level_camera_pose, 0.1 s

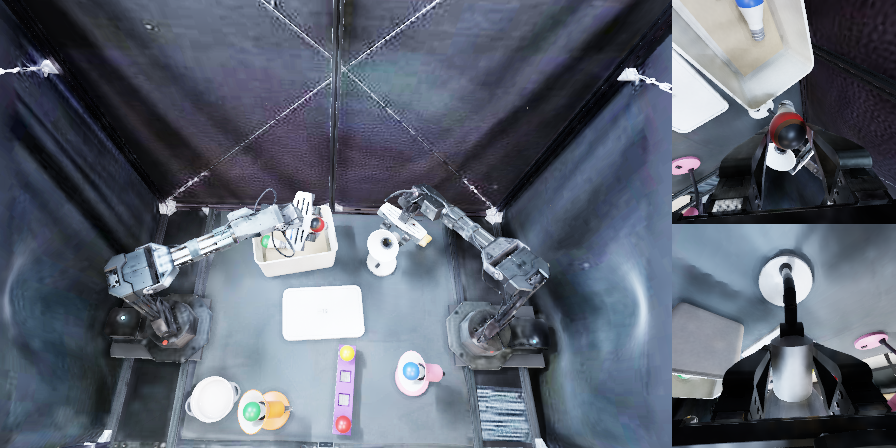R 192 1078 461, -26 92 -30, 75 0 -66, 36. L -26 963 466, 39 86 33, 18 -43 89, 40. Camera 1230, 2 90 44, 100 -3 0
R548769365474592470575500434036 L494741366539586533518457589040

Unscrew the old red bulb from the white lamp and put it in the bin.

R548769365474592471575500434000 L487744372534590528521463591000
